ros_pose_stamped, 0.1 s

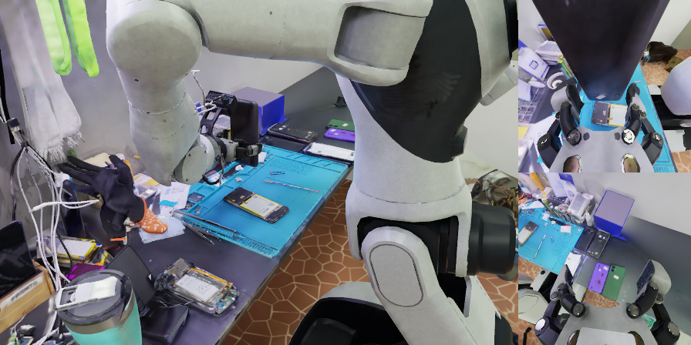R 257 -441 278, 75 32 -58, 39 -92 1, 120. L 317 85 154, 1 -97 -26, -100 -1 0, 81. Camera -136 791 549, 44 -75 -49, -87 -50 0
right_pose: {position: {x: 0.2574, y: -0.4415, z: 0.2785}, orientation: {x: -0.869, y: -0.178, z: -0.452, w: 0.090}}
right_gripper: {position: 0.1202}
left_pose: {position: {x: 0.3168, y: 0.0853, z: 0.1535}, orientation: {x: 0.564, y: -0.559, z: 0.430, w: 0.430}}
left_gripper: {position: 0.0809}

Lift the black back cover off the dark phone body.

right_pose: {position: {x: 0.2591, y: -0.4409, z: 0.2794}, orientation: {x: -0.869, y: -0.178, z: -0.452, w: 0.090}}
left_pose: {position: {x: 0.3167, y: 0.0853, z: 0.1535}, orientation: {x: 0.564, y: -0.559, z: 0.429, w: 0.430}}
left_gripper: {position: 0.0654}
